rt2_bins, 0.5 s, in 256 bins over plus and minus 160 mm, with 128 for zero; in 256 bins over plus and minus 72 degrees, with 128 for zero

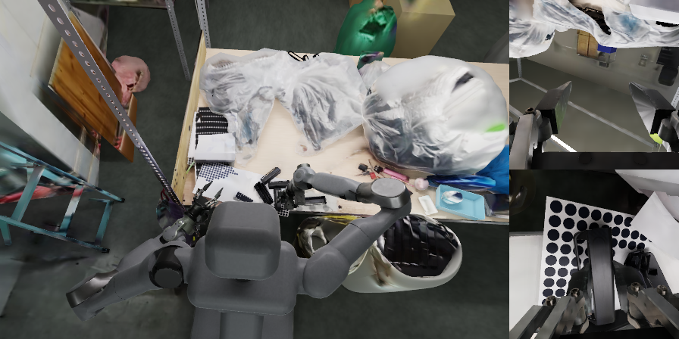R 399 -132 27, -2 27 -96, -16 95 27, 25. L 397 174 168, 87 -50 0, 49 86 -12, 62. Camera -109 -20 1342, 46 2 -89, 9 -100 2

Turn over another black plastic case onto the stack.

0 131 130 176 121 130 113 213 125 95 128 127 129 117 73
